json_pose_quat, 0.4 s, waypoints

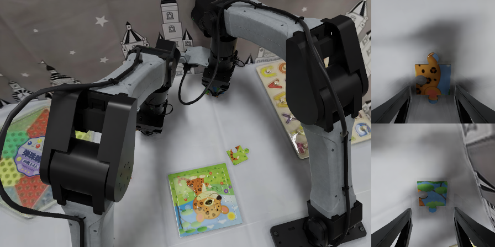R 411 -126 34, -1 -1 -100, 85 -52 0, 55. L 355 76 14, 5 20 -98, 93 -35 -2, 56. Camera 7 67 684, 43 -11 -90, -25 -97 0
{"right": {"position": [0.411, -0.126, 0.034], "rotation": [0.002, 0.873, 0.488, -0.007], "gripper": 0.055}, "left": {"position": [0.355, 0.076, 0.014], "rotation": [0.066, -0.819, -0.564, -0.078], "gripper": 0.056}}

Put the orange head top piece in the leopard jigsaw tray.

{"right": {"position": [0.411, -0.126, 0.035], "rotation": [0.002, 0.873, 0.487, -0.006], "gripper": 0.056}, "left": {"position": [0.354, 0.076, 0.015], "rotation": [0.064, -0.820, -0.564, -0.077], "gripper": 0.028}}
